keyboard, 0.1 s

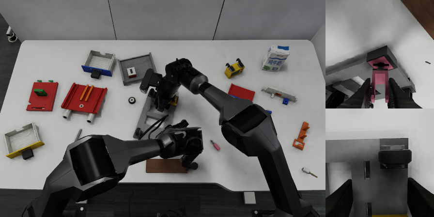R -8 824 425, -25 97 6, 28 1 96, 57. L -4 791 273, -34 87 35, -71 0 -70, 16. Camera 840, 0 90 43, 100 0 0

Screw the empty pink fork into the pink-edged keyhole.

R> x41 L> f1 x16
